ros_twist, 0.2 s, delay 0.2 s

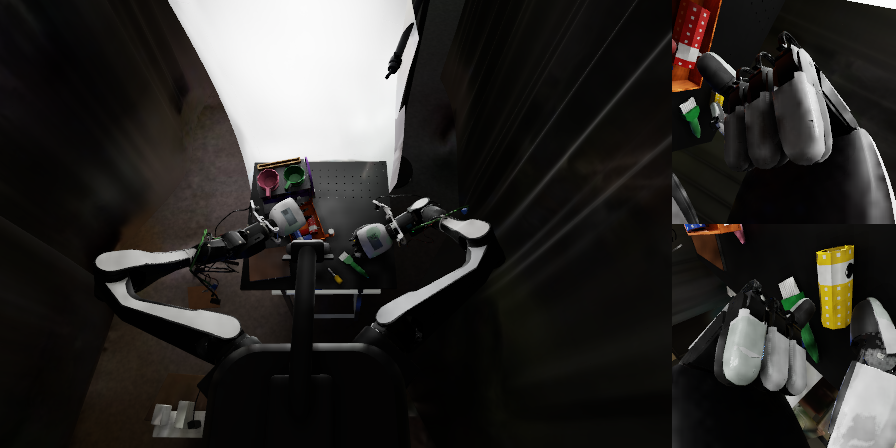R 339 -166 29, -10 12 -99, 39 -91 -16, 35, tips 36 101 71, 38 41 76, 23 74 6, 39 72 -7, 54 70 -19. L 394 64 112, 0 -28 -96, 47 -85 24, 26, tips 34 -100 75, 36 -47 76, 19 -74 13, 34 -73 -1, 48 -73 -14. Camera -162 -47 1163, 46 -2 -89, -7 -100 -1

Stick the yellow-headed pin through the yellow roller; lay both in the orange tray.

right_twist: {linear: {x: -0.003, y: 0.006, z: -0.024}, angular: {x: 0.00, y: 0.00, z: 0.00}}
right_gripper: {position: 0.042}
right_thumb: {thumb_x: 0.000, thumb_y: 0.000, thumb_z: 0.000}
right_index: {index_x: 0.000, index_y: 0.000, index_z: 0.000}
right_middle: {middle_x: 0.000, middle_y: 0.000, middle_z: 0.000}
right_ring: {ring_x: 0.000, ring_y: 0.000, ring_z: 0.000}
right_little: {little_x: 0.000, little_y: 0.000, little_z: 0.000}
left_twist: {linear: {x: 0.000, y: 0.000, z: 0.000}, angular: {x: 0.00, y: 0.00, z: 0.00}}
left_gripper: {position: 0.032}
left_thumb: {thumb_x: 0.000, thumb_y: 0.000, thumb_z: 0.000}
left_index: {index_x: 0.000, index_y: 0.000, index_z: 0.000}
left_middle: {middle_x: 0.000, middle_y: 0.000, middle_z: 0.000}
left_ring: {ring_x: 0.000, ring_y: 0.000, ring_z: 0.000}
left_little: {little_x: 0.000, little_y: 0.000, little_z: 0.000}
